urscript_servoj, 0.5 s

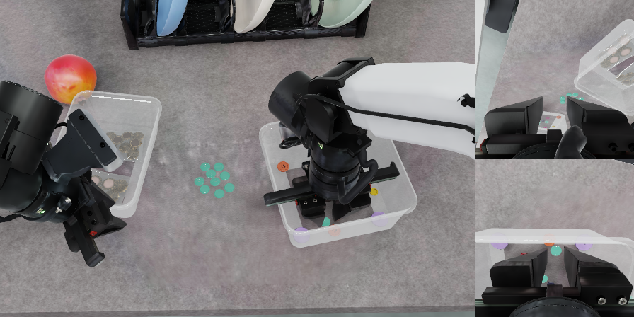R joints 38 107 65 -52 -2 25, 236 -108 21, -6 -2 -100, -22 98 0, 20. L joints -25 62 43 -48 15 34, 200 157 113, 22 -41 -88, 88 47 0, 29. Camera -116 -11 717, 54 3 -84, 0 -100 -3
servoj([0.6640, 1.8633, 1.1410, -0.9127, -0.0283, 0.4411]) # right
rq_move(199) # right
servoj([-0.4350, 1.0846, 0.7561, -0.8334, 0.2666, 0.5932]) # left
rq_move(176) # left

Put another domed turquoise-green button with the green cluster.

servoj([0.6616, 1.8712, 1.1191, -0.8700, -0.0294, 0.4385]) # right
rq_move(240) # right
rq_move(175) # left
